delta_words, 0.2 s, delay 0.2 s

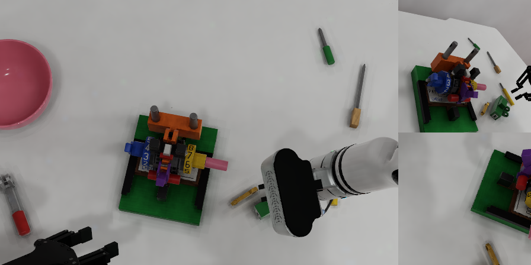R 100 939 206, -39 92 8, -19 -16 97, 13. L -134 862 121, 73 53 43, 68 -60 -42, 54. Camera 1035, 0 95 30, 100 0 0

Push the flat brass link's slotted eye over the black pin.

R right 20 down 14 away 23 tipnear 3 ccw 13 tipright 10 close 1 L left 1 down 1 near 1 tipaway 0 close 2
